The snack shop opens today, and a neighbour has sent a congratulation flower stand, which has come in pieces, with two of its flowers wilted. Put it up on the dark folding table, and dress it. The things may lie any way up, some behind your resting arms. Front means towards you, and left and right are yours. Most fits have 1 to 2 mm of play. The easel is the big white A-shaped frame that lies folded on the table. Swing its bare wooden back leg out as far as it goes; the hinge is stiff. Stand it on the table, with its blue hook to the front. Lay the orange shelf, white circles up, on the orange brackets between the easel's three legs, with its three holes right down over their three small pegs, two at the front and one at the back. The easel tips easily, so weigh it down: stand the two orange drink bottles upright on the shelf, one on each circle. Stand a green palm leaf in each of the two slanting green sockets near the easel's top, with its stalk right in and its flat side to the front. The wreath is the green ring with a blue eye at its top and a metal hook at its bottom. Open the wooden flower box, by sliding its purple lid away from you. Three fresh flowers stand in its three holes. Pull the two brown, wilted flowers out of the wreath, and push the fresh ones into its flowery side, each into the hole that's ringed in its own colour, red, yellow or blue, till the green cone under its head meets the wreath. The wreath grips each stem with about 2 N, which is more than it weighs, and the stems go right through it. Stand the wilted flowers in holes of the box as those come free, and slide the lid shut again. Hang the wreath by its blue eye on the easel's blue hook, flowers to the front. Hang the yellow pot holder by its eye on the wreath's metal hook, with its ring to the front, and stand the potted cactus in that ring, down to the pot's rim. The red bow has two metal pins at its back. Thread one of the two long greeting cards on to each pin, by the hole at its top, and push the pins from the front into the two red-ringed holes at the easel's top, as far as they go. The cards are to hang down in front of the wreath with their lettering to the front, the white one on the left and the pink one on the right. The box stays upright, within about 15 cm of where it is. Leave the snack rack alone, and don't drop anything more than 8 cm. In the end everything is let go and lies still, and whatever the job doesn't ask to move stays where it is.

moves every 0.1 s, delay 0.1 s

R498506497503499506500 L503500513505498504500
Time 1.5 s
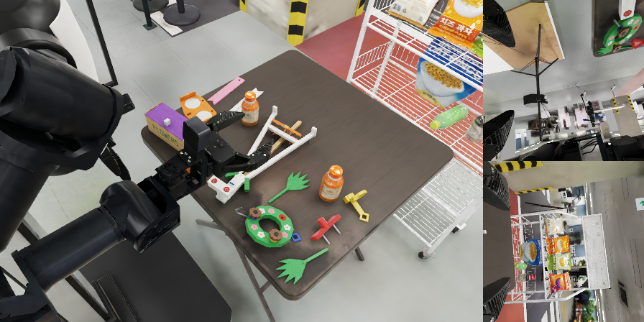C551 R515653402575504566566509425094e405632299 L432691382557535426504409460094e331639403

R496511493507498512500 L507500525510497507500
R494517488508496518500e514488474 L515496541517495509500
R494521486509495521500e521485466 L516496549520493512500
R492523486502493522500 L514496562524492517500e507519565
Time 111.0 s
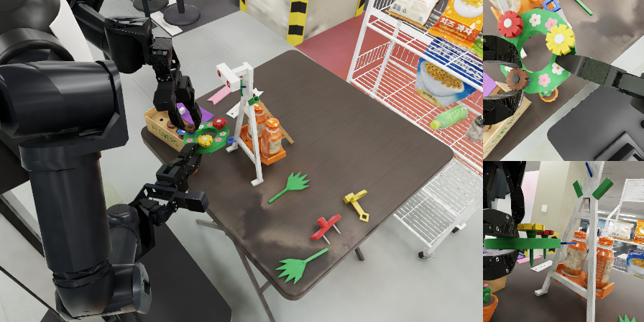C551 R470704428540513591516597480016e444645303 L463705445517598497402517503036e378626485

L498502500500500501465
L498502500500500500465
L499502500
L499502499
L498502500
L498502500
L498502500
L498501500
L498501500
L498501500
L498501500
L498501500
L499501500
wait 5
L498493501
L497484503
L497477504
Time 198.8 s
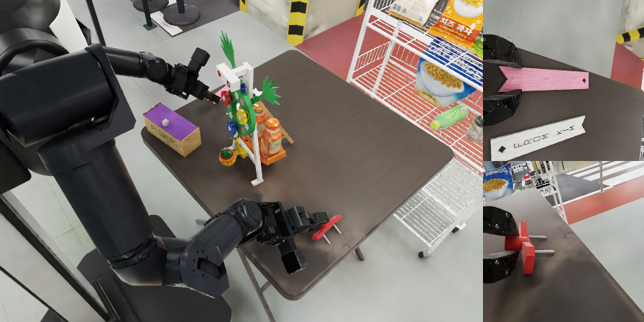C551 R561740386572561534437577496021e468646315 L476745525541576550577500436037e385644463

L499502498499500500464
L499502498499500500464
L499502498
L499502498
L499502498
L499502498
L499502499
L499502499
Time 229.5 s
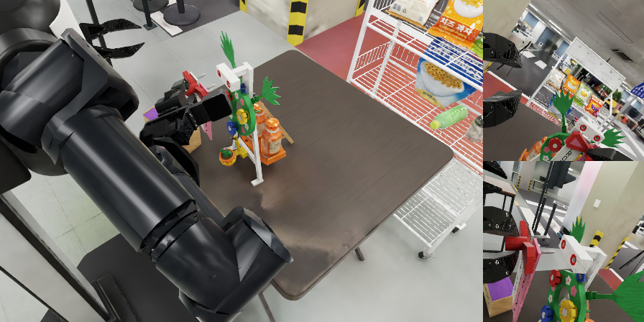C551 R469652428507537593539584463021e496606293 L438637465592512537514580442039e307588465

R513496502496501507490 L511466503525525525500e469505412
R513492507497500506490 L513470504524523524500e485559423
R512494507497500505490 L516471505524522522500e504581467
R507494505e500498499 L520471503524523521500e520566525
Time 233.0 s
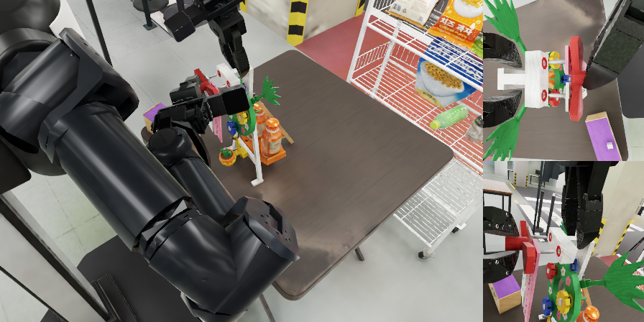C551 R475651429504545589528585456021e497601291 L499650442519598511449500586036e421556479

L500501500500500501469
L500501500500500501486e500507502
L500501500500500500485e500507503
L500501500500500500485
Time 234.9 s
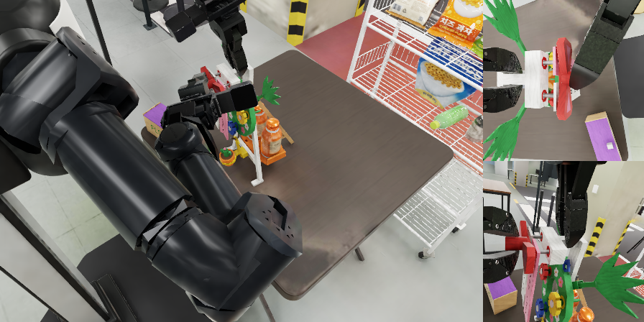C551 R479651431504545589528585456021e498601292 L499651442518598511449500586016e421558479

R506500504
R505499503
R505499504
R507499505
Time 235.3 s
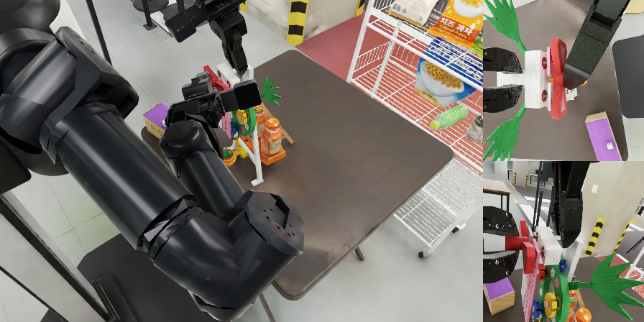C551 R481651432504545589528585456021e499601293 L499651442518598511449500586016e421558479

R506499504
R505499503
R506500504
R505500504
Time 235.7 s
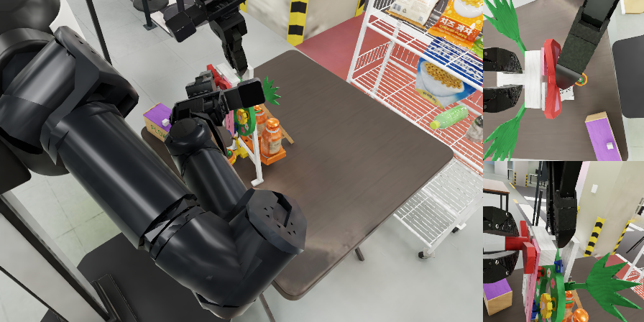C551 R483651434504545589528585456021e499601294 L499651442518598511449500586016e421558479

R503499502
R503499501
R503499501
R502499501
R502499501
R503499501
R503499501
R502499501
R502499501500501500516
R503499500500501500516
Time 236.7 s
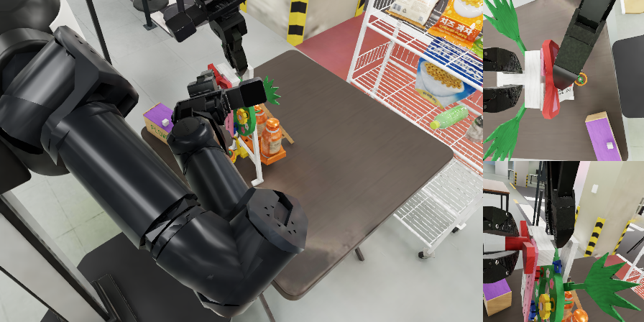C551 R483651434504545589528585456021e500601294 L499651442518598511449500586016e421558479

R502499500500501500514
R500499500500500500506
R499494491 L500501500500500500521e499509505
R498489482 L500500500500500500521e499511505
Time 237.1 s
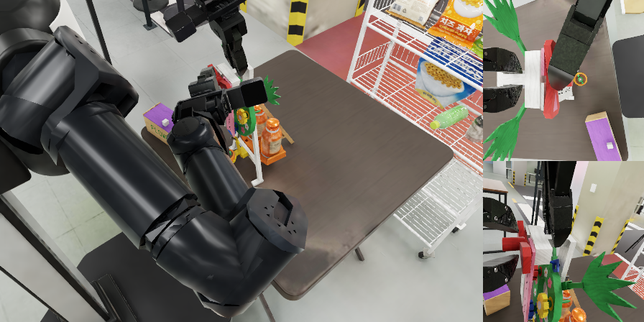C551 R484651433505545589528585455035e499599293 L499651442518598511449500586016e421558479

R497485474 L500500499499500500519
R496484469 L501497499499500499510
R495484465 L499490499
R493485463 L497482498
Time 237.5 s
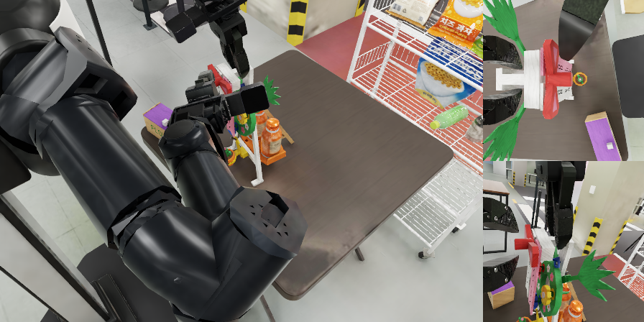C551 R484645422505545589528585456035e495585285 L499651442518598511449500586035e421560481

R490492466 L491475498
R488497469 L484474500
R490500476 L475478502e478492514
R492501483 L469482503e474493517
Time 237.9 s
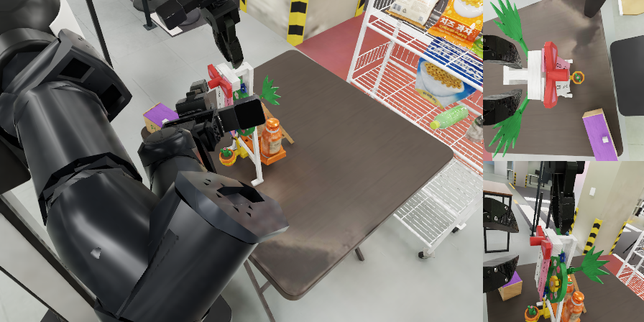C551 R481641409505545589528585456035e487567278 L494643442518598511449500586036e416557483

R495501492 L465486502
R497501498 L464486502
L466491500
L468495499
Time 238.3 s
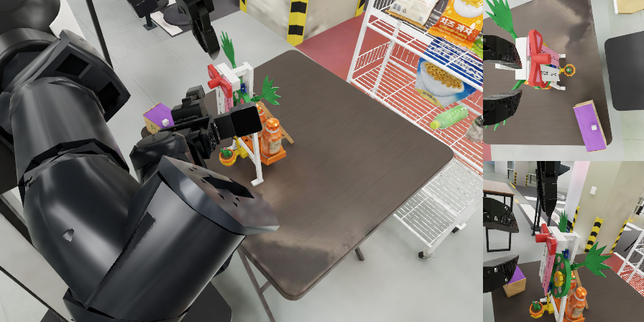C551 R480642406505545589528585456035e485563277 L480638443518598511449500586036e405554489

L475498498
L481498499
L490499500
L496499500
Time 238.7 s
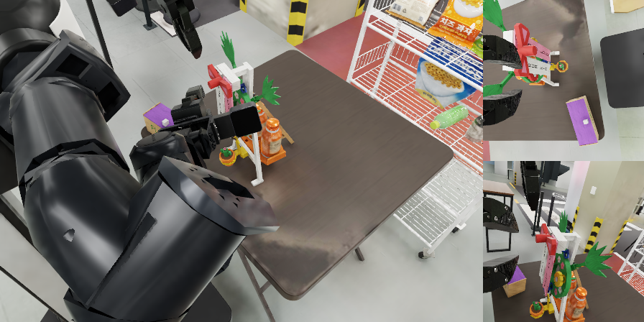C551 R480642406505545589528585456035e485563277 L472637443519598510449500586036e399553492

hold
hold
hold
hold
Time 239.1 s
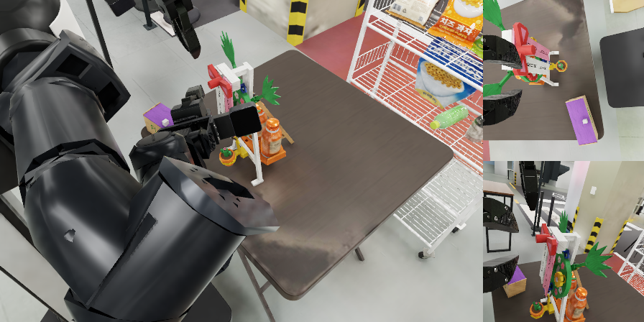C551 R480642406505545589528585456035e485563277 L471637443519598510449500586036e398553493

hold
hold
hold
hold
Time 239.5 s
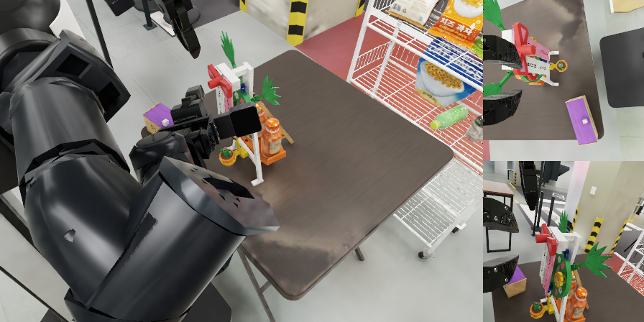C551 R480642406505545589528585456035e485563277 L471637443519598511449500586036e398553493

hold
hold
hold
hold
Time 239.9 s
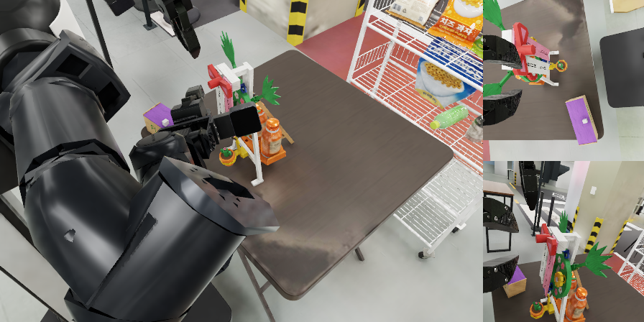C551 R480642406505545589528585456035e485563277 L471637443519598511449500586036e398553493

done
